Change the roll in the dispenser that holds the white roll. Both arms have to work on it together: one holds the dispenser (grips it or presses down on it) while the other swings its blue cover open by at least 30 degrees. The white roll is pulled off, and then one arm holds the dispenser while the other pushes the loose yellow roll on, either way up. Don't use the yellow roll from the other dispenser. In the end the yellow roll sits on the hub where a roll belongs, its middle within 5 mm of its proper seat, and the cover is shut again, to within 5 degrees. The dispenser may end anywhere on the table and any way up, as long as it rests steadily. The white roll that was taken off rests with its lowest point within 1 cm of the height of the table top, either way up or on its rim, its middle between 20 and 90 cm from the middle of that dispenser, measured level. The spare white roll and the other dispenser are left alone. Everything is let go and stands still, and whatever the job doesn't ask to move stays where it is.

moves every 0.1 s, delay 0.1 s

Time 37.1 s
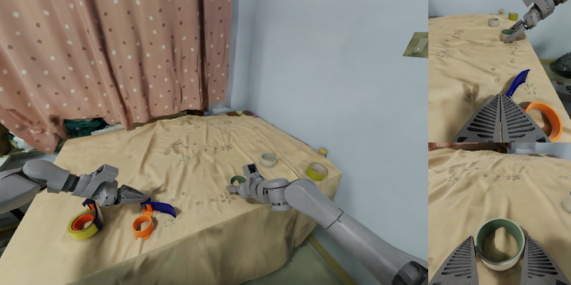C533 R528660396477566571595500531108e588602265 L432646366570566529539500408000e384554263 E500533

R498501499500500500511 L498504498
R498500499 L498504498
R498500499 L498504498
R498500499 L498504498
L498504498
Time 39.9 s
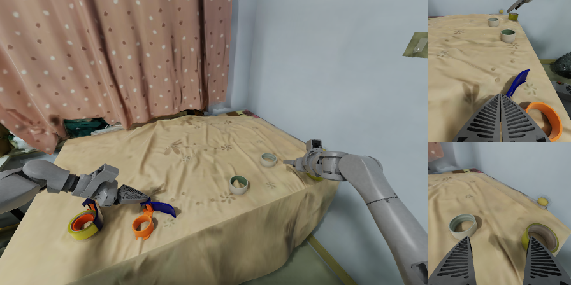C533 R615641412521562575596500473118e589600270 L432646366570566529539500408000e384554263 E500533

R556514485499510501500e502501496 L498504498
R521509492499504500500e501501498 L498504498
R504505497 L498504498
R501503498 L498504499
R499503499 L498504498
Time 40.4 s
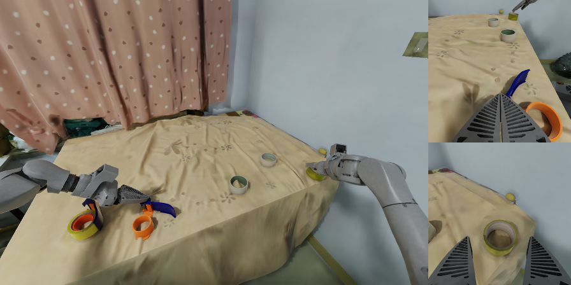C533 R629644408528563573593500464118e590600269 L432646366570566529539500408000e384554263 E500533

R499503499 L497504498
R499503499 L498504498
R500502500 L498504498
R500501500 L498504498
L498504498
L498504498
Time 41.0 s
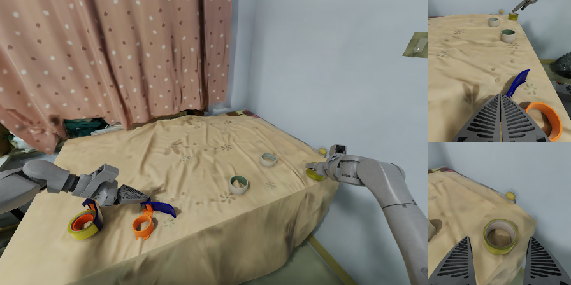C533 R629644408528563572593500464118e590600269 L432646366570566529539500408000e384554263 E500533

L498504498
R501506502502500502500 L498504498
R502512503503499504500 L498504498
R504511500 L498504498
R506509500501500501500 L498504498
R506511503503501502500 L498504498
R504509501 L498504498
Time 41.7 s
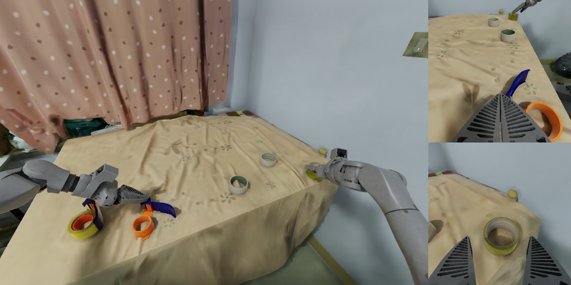C533 R630649410524561576593507465118e591600267 L432646366570566529539500408000e384554263 E500533

R503509502501500501500 L498504498
R503510506 L498504498
R505509509 L498504498
R505505511 L498504498
R505504512 L498504498
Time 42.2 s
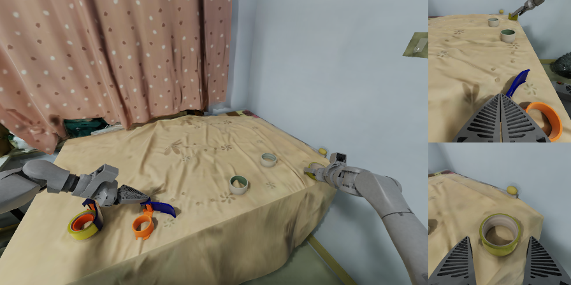C533 R631654412523561576593508465118e591600268 L432646366570566529539500408000e384554263 E500533

R505505512 L498504499
R505504512 L498504498
R505504512 L497504498
R504503510 L498504498
R503502509 L498504498
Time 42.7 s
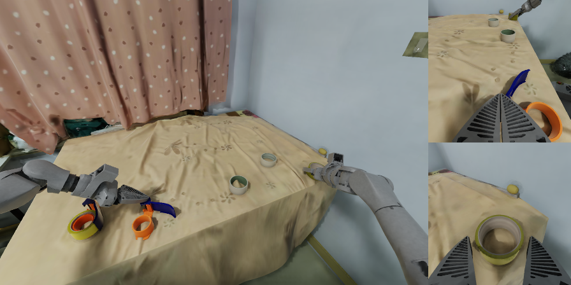C533 R633658417523561576593508465118e590598273 L432646366570566529539500408000e384554263 E500533

R502501507 L498504498
R501499505 L498504498
R500498503501500501494 L498504498
R500498502501500501494 L498504498
R501499501500500500488 L498504498
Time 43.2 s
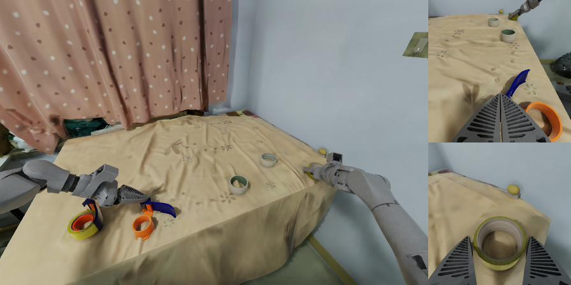C533 R633658418523560576593509465113e589597275 L432646366570566529539500408000e384554263 E500533

R501499501500500500488 L498504498
R501499501500500500488 L498504498
R500499501500500500488 L498504498
R501499500500500500494 L498504499
R501499500500500500494 L498504498
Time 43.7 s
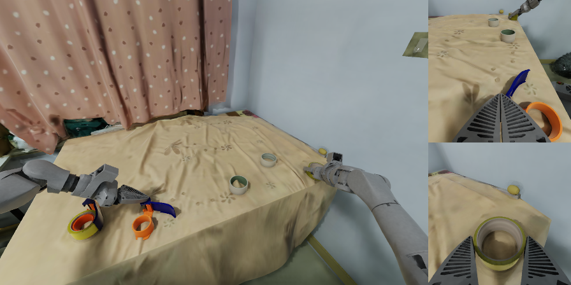C533 R633658419523560576593509465107e590597275 L432646366570566529539500408000e384554263 E500533

R500494500500500500494 L497504498
R500488500500500500504 L498504498
R501482500 L498504498
R500478499 L498504498
R498473499 L498504498
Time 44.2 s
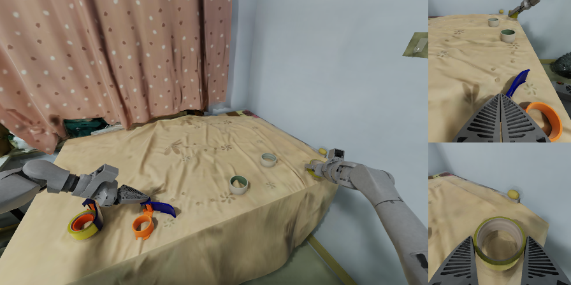C533 R633651419523560577593509465107e590597275 L432646366570566529539500408000e384554263 E500533

R495470498 L498504498
R490467496 L498504498
R485466496 L498504498
R485475496 L498504498
R489483497 L498504498
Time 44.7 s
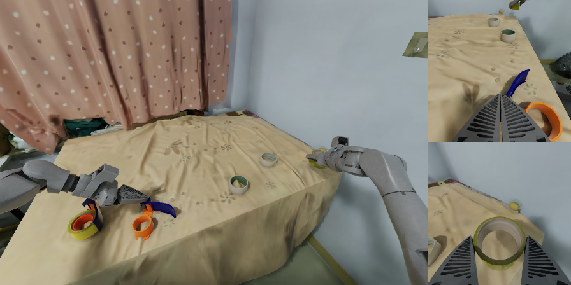C533 R629636417523560576593509465107e591596276 L432646366570566529539500408000e384554264 E500533

R494492499 L498504498
R497497500 L498504498
L498504498
L498504499
L498504499
L497504498
L497504498
L498504498
R493501502500499500500e499500501 L498504498
R472504506499496500500e495501502 L498504498
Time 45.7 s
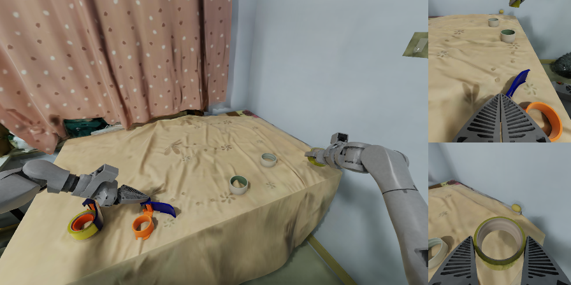C533 R627634417523560576593509465107e589597276 L432646366570566529539500408000e384554264 E500533

R442507511499491500500e490503503 L498504498
R414507513499487500500e485504504 L498504498
R391508511498483500500e481504505 L498504498
R371506506498480500500e478504506 L498504498
R356505496499478500500e475504505 L498504498
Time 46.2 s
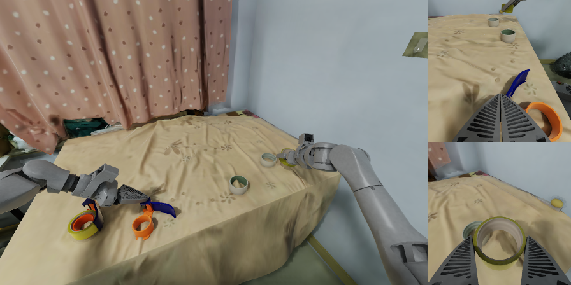C533 R580639421503563577599507490107e582598278 L432646366570566529539500408000e384554264 E500533

R345502483499476500500e474504503 L498504498
R340500467499474500500e473503503 L498504498
R342497453500473499500e473502502 L498504498
R348497437500472498500e474502501 L498504499
R359495425500473498500e476501501 L498504499
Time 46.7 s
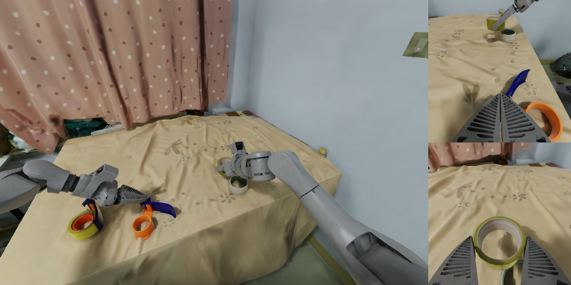C533 R498641400469565569593505537107e569600278 L432646366570566529539500408000e384554264 E500533

R375495417501474498500e479500500 L498504498
R393496413501475498500e482500499 L498504498
R412497414501478498500e484500499 L498504498
R431498421502481498500e487500499 L498504498
R449499433502484498500e490500499 L498504498
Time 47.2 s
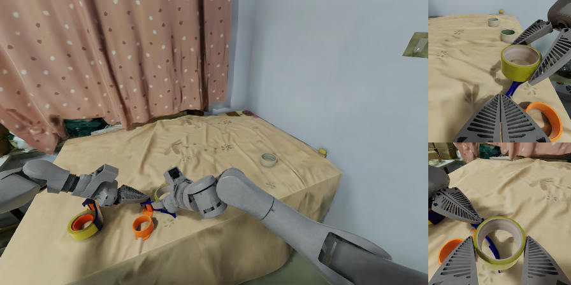C533 R446641355446567551569501572107e560600278 L432646366570566529539500408000e384554264 E500533

R465499450501488499500e493499500 L498504498
R480499471500493499500e495499501 L498504498
R493500489e498499501 L498504498
R499501497 L498504498
R500502498 L498504499
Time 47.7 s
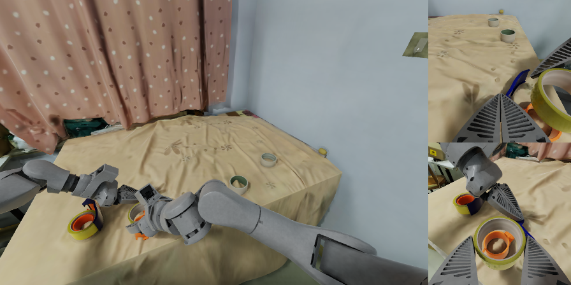C533 R437640342441567545561500579107e558600278 L432646366569566529539500408000e384554263 E500533

R500502498 L498504499
R500502498 L497504498
R500502498 L498504498
R500502499 L498504498
L498504498
L498504498
L498504498
R497503501 L498504498
R494505503 L498504498
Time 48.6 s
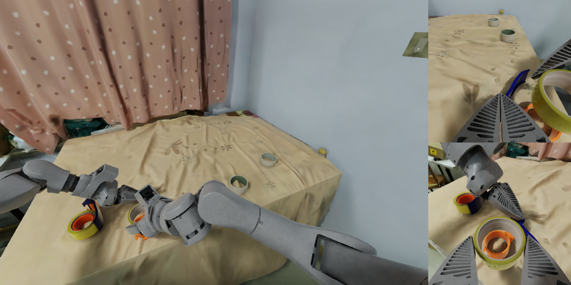C533 R437642341442568545560499580107e557600278 L432646366570566529539500408000e384554264 E500533

R494502504 L498504498
R494502504 L498504498
R492503504501500501500 L498504498
R493502504 L498504498
R494502504 L498504498
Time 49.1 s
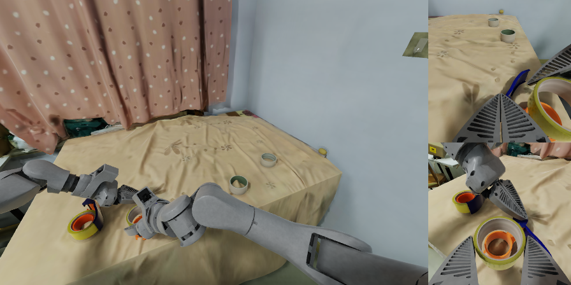C533 R434644342441568545560499580106e556600278 L432646366570566529539500408000e384554264 E500533

R493504505 L498504498
R494503504 L498504498
R495503503 L498504498
R495505502 L498504498
R497507502 L498504498
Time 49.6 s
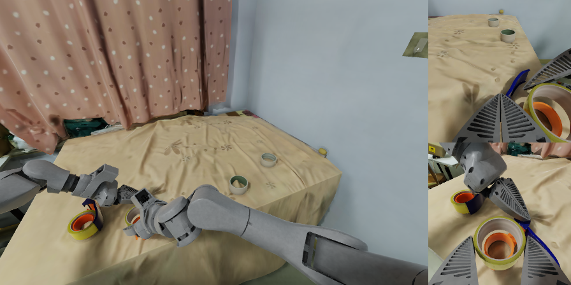C533 R432647343441568545560499580106e555599279 L432646366570566529539500408000e384554264 E500533

R499507502 L498504498
R500506502 L498504498
R500506502 L498504498
R499507501 L498504498
R500508501 L498504498
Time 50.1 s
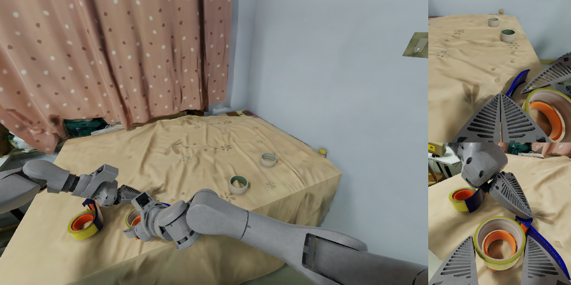C533 R431650343441567545560499580106e556600278 L432646366570566529539500408000e384554263 E500533

R500505501 L498504498
R500505501 L498504498
R499506500 L498504498
R500506500 L498504498
R500504500 L498504498
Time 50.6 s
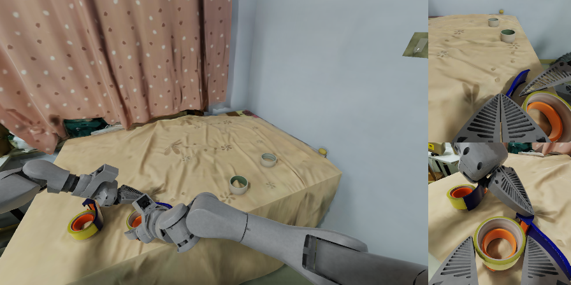C533 R431653344441567545560499580106e556600278 L432646366570566529539500408000e384554264 E500533

R500504500 L498504498
R500505500 L498504498
R500505500 L498504498
R500505500 L498504498
R499504500 L498504498
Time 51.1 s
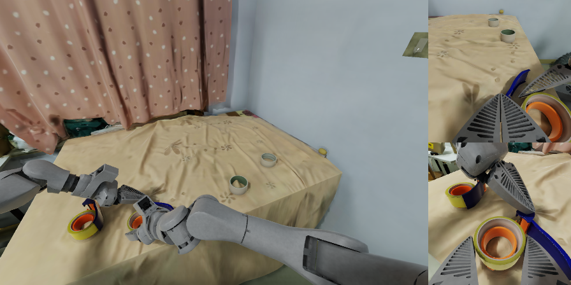C533 R431655344441567545560499580106e556600278 L432646366570566529539500408000e384554264 E500533

R499503500 L498504498
R499502500 L498504498
R499502500 L498504498
R499503500 L498504498
R500503500 L498504498
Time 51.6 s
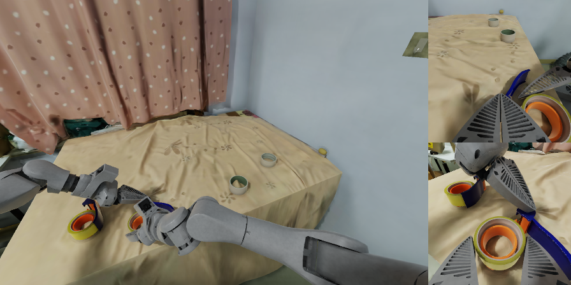C533 R431656344441567545560499580106e557600277 L432646366570566529539500408000e384554263 E500533

R500503500 L498504498
R499503499 L498504498
R499503499 L498504498
R499503500 L498504498
R499502500 L498504498
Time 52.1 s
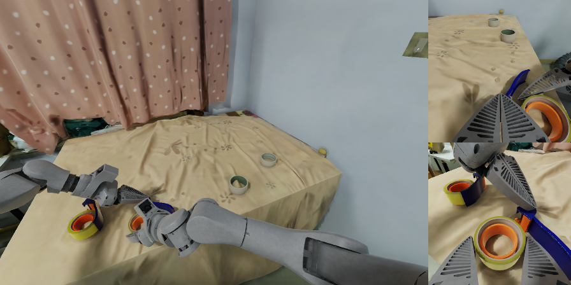C533 R431658344441567545560499580106e557600277 L432646366570566529539500408000e384554263 E500533

R499502500 L498504498
R499503500 L498504498
R500502500 L498504498
L498504498
L498504498
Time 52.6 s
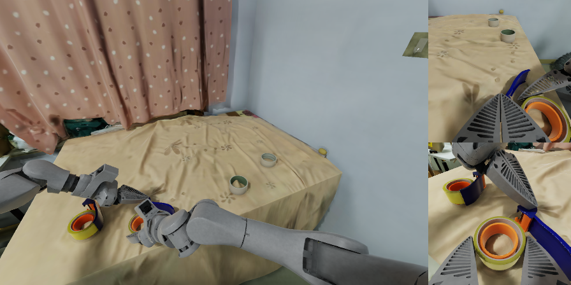C533 R431659344441567545560499580106e557601277 L432646366570566529539500408000e384554264 E500533

L498504498
L498504498
L498504498
L498504498
L498504499
L498504499
R500500500500500501514 L498504498
R500500500500500501514 L498504498
R500500500500500500510 L498504498
L498504498
L498504499
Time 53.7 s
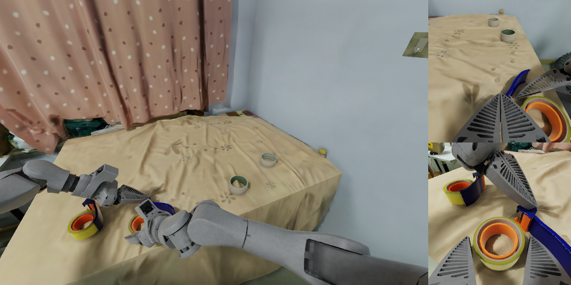C533 R431658344441567545560500580118e557601277 L432646366569566529539500408000e384554264 E500533

L498504499
L498504498
R501481499 L497504498
R502462498 L498504499
R503459502 L498504498
R504468504 L497504498
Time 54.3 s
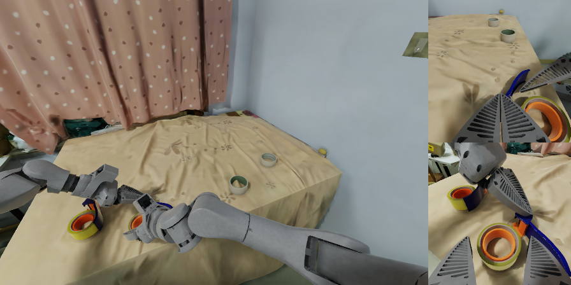C533 R432648343441567545561500580118e557600278 L432646366570566529539500408000e384554264 E500533

R507482509500500501500 L498504499
R508491511 L498504498
R507497509 L498504498
R506498509500500501494 L498504499
R508499511499500501494 L498504499
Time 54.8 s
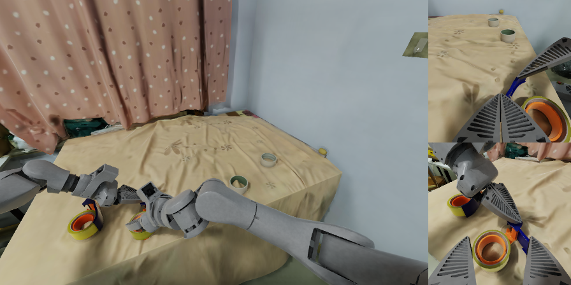C533 R436643347440567545560501580116e558599281 L432646366570566529539500408000e384554264 E500533

R507498511500500500488 L497504498
R507498511500500500488 L498504498
R508498512500500500488 L498504498
R508499511500501500488 L498504498
R507499511500501500488 L498504499
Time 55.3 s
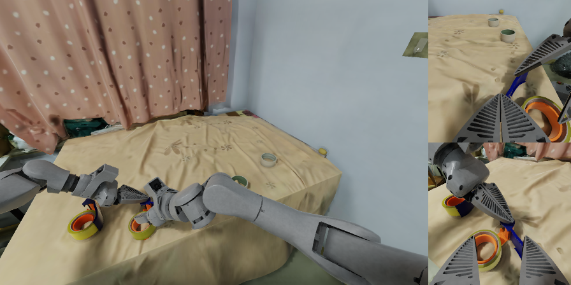C533 R439643352441567545561500580092e561597283 L432646366570566529539500408000e384554264 E500533

R508499512500500501488 L498504499
R507498511500500501488 L498504498
R508497513500501500488 L498504498
R508497514500500500488 L498504499
R507499511500500500488 L498504498
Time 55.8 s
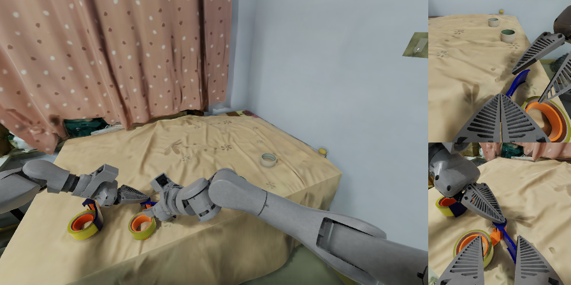C533 R443643356440567544560501580067e564596285 L432646366570566529539500408000e384554264 E500533

R508499512501501500488 L497504498
R509498513500500501488 L498504499
R507497512500500501488 L498504499
R508497514501501500488 L498504498
R508497514501501500488 L498504498
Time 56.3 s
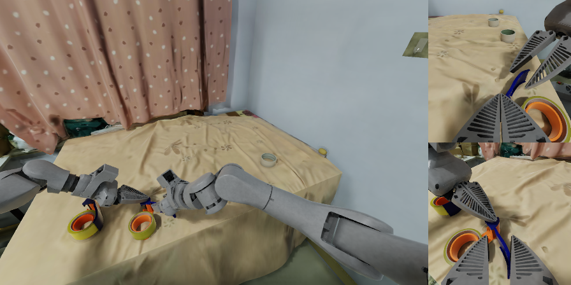C533 R446644360440567544560501580041e567595287 L432646366570566529539500408000e384554264 E500533

R508497513501501500488 L498504499
R508497513500500501488 L498504499
R508498514500500501488 L497504498
R508497514501501500488 L498504498
R506499511501501500489 L498504498
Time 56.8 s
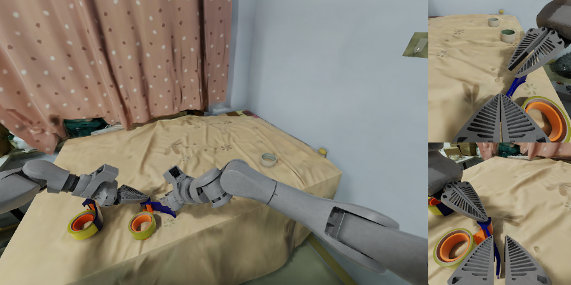C533 R450644365440567544560501580016e569593289 L432646366570566529539500408000e384554264 E500533

R506502511501501500491 L498504499
R505508508500500500493 L498504499
R502512504500500501495 L498504498
R501511501 L498504498
R501511497 L498504499
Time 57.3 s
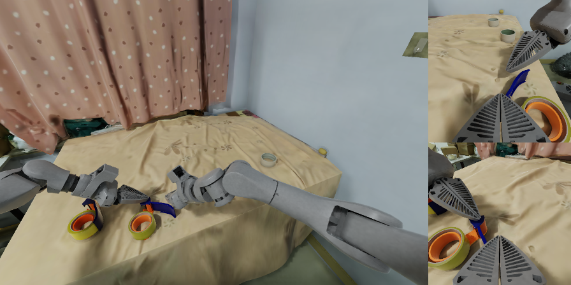C533 R452647368440566545561501579000e571594288 L432646366570566529539500408000e384554264 E500533

R501508492 L498504499
R502505489 L497504498
R501503486 L498504498
R501503484 L498504498
R500503483 L498504498
